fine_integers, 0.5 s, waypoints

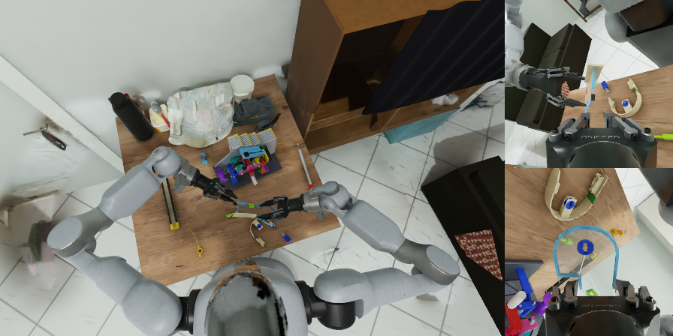R 306 -59 178, -2 90 -43, -84 22 49, 60. L 354 41 218, -36 -75 -56, -35 66 -66, 22. Camera 78 -21 1264, 36 -2 -93, -8 -100 -1
30614,-5885,17808,-11146,20165,12834,5987,35413,4121,21760,2342,-23945,10949,2174

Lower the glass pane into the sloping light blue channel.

30404,-4768,19380,-11390,19257,13955,1933,34273,1041,21364,2280,-23649,11018,2106
